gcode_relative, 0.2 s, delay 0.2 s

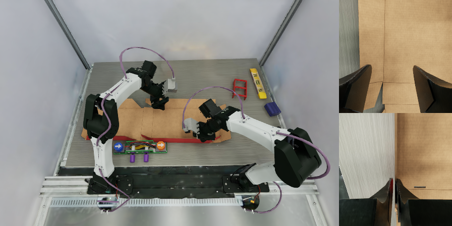R 201 -126 54, -1 42 -91, 100 -3 -3, 2. L 391 60 95, -1 -65 -76, -100 0 1, 68. Camera -112 24 853, 50 1 -87, -1 -100 -2

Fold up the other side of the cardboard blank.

T1 G91 G1 X0.0 Y0.0 Z0.0 A0.0 B0.0 C0.0 S0.0
T2 G91 G1 X10.3 Y-18.1 Z-1.3 A-1.2 B0.0 C-0.1 S68.8
